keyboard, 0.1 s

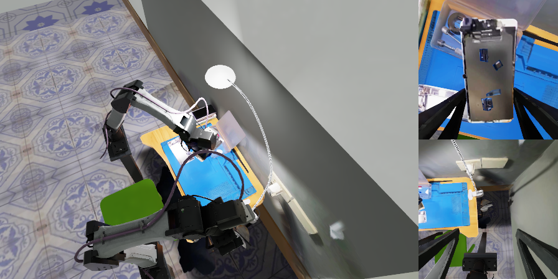R 57 764 187, 43 89 18, 40 -1 -92, 90. L -30 994 586, 27 93 24, 72 -4 -69, 70. Camera 1074, 0 84 54, 100 0 0

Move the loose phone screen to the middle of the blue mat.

L> a4 f2 s10 e2 x5
